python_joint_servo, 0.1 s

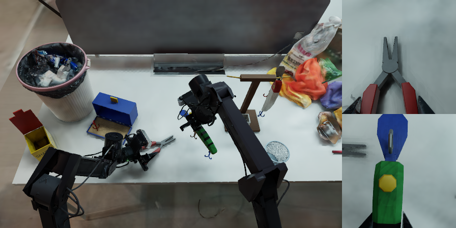R joints 26 133 144 -84 -1 -8, 451 -73 150, 20 12 -97, 57 -82 1, 24. L joints -14 115 48 33 37 23, 412 97 21, 49 -74 -46, -83 -56 2, 52. Camera -1 6 867, 57 2 -82, 5 -100 1
right.servo_j([0.456, 2.330, 2.506, -1.466, -0.015, -0.135])
right.gripper.move(0.024)
left.servo_j([-0.252, 2.008, 0.829, 0.584, 0.638, 0.400])
left.gripper.move(0.052)

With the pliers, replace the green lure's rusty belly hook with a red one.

right.gripper.move(0.000)
left.servo_j([-0.272, 1.824, 0.818, 0.452, 0.635, 0.385])
left.gripper.move(0.049)
